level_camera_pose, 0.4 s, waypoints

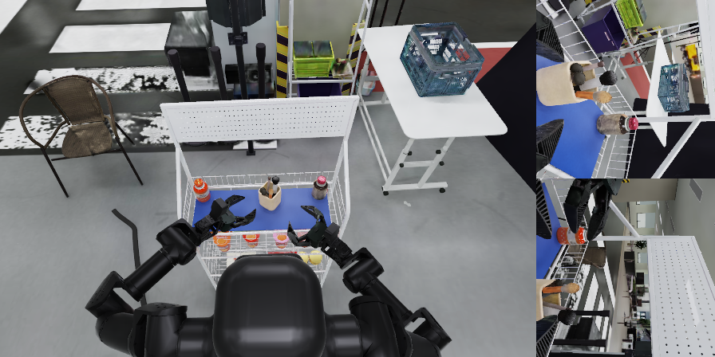R 65 1055 569, -72 0 70, 70 0 72, 89. L -95 1086 630, 66 36 66, 68 11 -73, 66. Camera 1277, -2 82 57, 100 2 0
R516764392428500570570500572089 L476772407566536566568511427066

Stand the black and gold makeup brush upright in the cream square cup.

R516764392428500569569500572089 L475771406566535566568510427089
